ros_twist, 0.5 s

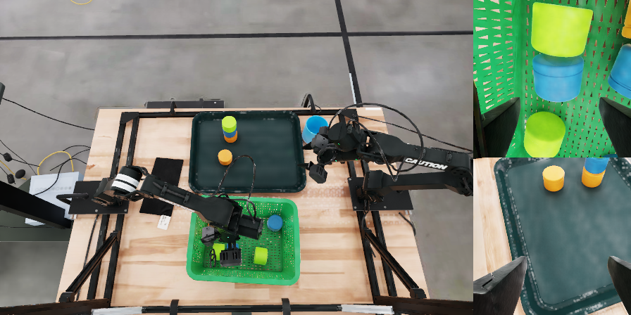R 85 -209 191, 23 68 -69, 95 -32 -1, 62. L -176 25 89, -25 -9 -96, 97 4 -25, 61. Camera -301 4 1036, 42 1 -91, -1 -100 -1

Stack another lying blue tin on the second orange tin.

right_twist: {linear: {x: 0.000, y: 0.000, z: 0.000}, angular: {x: 0.00, y: 0.00, z: 0.00}}
right_gripper: {position: 0.062}
left_twist: {linear: {x: -0.014, y: 0.005, z: -0.053}, angular: {x: 0.00, y: 0.01, z: -0.02}}
left_gripper: {position: 0.062}
